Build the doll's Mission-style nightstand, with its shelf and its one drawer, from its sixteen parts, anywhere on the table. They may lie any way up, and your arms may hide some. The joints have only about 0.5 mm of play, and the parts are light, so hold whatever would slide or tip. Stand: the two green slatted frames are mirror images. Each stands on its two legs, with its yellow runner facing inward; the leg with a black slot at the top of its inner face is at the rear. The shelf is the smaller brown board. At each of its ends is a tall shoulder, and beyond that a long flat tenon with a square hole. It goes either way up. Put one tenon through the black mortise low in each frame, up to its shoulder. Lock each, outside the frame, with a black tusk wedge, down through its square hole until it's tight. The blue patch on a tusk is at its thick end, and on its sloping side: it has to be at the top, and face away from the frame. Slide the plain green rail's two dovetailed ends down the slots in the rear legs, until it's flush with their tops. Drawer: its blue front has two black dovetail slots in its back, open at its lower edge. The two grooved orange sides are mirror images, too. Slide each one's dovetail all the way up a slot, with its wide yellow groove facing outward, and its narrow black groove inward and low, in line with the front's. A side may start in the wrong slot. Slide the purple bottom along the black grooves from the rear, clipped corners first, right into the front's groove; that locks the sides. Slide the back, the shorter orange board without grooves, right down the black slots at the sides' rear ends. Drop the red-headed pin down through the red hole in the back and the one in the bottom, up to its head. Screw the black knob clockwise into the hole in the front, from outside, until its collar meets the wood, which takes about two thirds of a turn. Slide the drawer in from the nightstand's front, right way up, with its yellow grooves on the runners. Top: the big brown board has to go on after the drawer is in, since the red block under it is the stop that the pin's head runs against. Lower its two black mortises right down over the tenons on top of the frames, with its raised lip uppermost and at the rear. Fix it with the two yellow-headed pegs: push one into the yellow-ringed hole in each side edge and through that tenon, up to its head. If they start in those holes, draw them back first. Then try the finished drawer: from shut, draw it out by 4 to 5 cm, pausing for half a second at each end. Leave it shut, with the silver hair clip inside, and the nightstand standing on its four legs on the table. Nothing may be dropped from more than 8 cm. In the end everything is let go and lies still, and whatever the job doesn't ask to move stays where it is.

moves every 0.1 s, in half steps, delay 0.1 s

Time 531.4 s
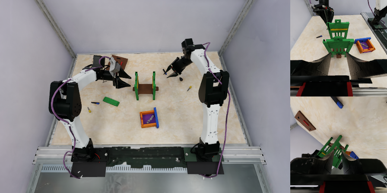C561 R532686392449585517567551445026 L478677374598517498498501400053

R510502557556470463500
R510502557556470463500
R511502555554470462500
R510502553554470462500
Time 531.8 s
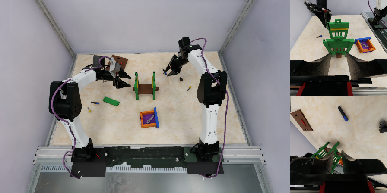C561 R533690397457586527580550466026 L478677374598518499498501400053

R510498553556472463500
R511492555558472464500
R509482559561472464500
R509464566565472464500
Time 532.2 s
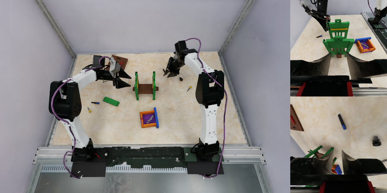C561 R534698399465587534589542485026 L478677374598518499498501400053

R506454569568472466500
R505448571570472467500
R506446574570472467500
R505446575571472466500
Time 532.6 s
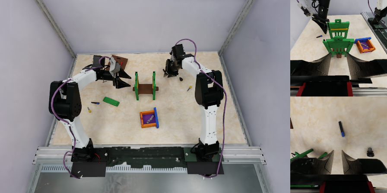C561 R534702403469585543594533503026 L478677374598518499498501400053

R505448575571472466500
R503448572569474469500
R501442570564478473500
R500432568558484479500
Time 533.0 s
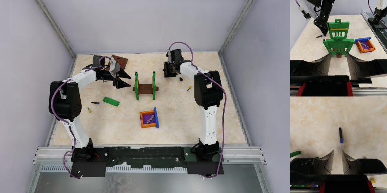C561 R535709407471579555595517524026 L478677374598518499498501400053

R498428564552488484500
R498432554545492487500
R498442547538494490500
R497448541536496490500
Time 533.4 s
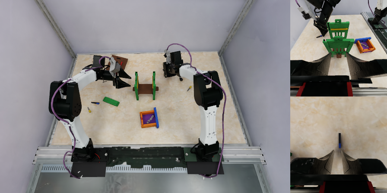C561 R535709411471573562594510532026 L478677374598518499498501400053

R497450541533496491500
R497450537530498491500
R497448534526500493500
R497450529523502494500
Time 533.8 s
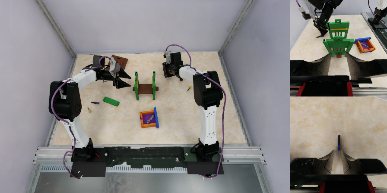C561 R535709413471570565593506535026 L478677374598518499498501400053

R497452527522502496500
R498454525519502496500
R496454524519502496500
R496454524518502498500
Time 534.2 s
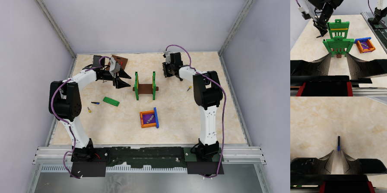C561 R535708414472569567593504535026 L478677374598518499498501400053

R497458519516502498500
R500464514510502499500
R502470508507502500500
R502480504
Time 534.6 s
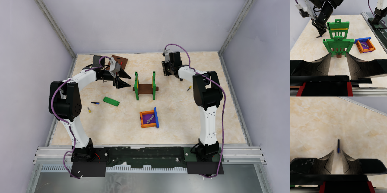C561 R535704416473565571594500535026 L478677374598518499498501400053

R501490503
hold
R499506497
R501506498
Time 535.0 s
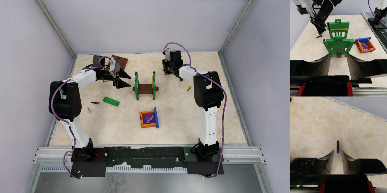C561 R535702416473564572594500535026 L478677374598518499498501400053

R501506498
R501506498
R501506498
R501506498
R501506498
R501504498
R501506498
R501516498
R503526499
R503532499
R503532499
R504538498
R505546496
R506552494
R506558494
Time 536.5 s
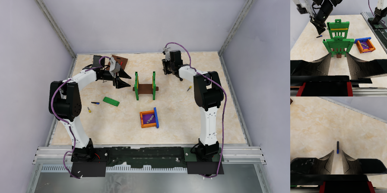C561 R535702417473563573594500535026 L478677374598518499498501400053

R506562494
R506560494494502498500
R507556493494502498500
R507548493494502498500
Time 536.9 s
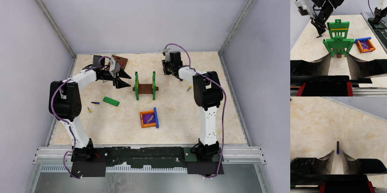C561 R534704417473562573594500535026 L478677374598518499498501400053

R507544493
R507544493494500498500
R507544493494500498500
R506542492494500498500
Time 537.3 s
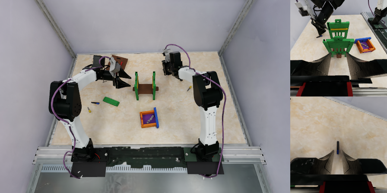C561 R535706417473563573594500535026 L478677374598518499498501400053

R504532493
R501512498
hold
hold
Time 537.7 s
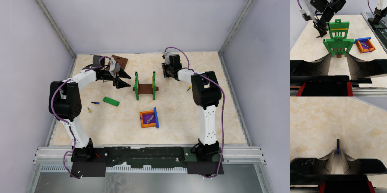C561 R535710416474565572594500535026 L478677374598518499498501400053

hold
R502498501500500500474
R502498501500500500474
R499498502500500500484
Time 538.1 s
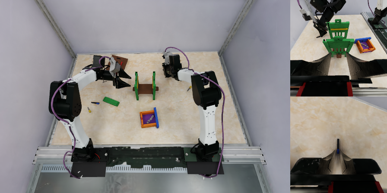C561 R535710416474565572594500535012 L478677374598518499498501400053

R499498502500500500494
R499498502500500500494
R502498501500500500494
R499480502
R499460502
R497444501
R500426500
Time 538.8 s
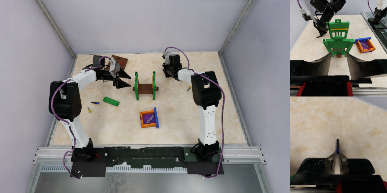C561 R535710415474566571594500535007 L478677374598518499498501400053

R499428502
R501432503506500502493
R499434504508500503493
R500434507509500504493
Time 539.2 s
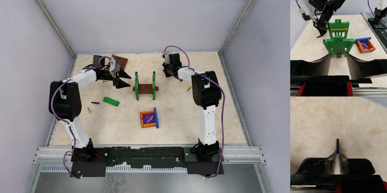C561 R535710415474568569594500535007 L478677374598518499498501400053

R497434508509500504493
R497432508509500504493
R496436509511500502493
R498448511509500504493
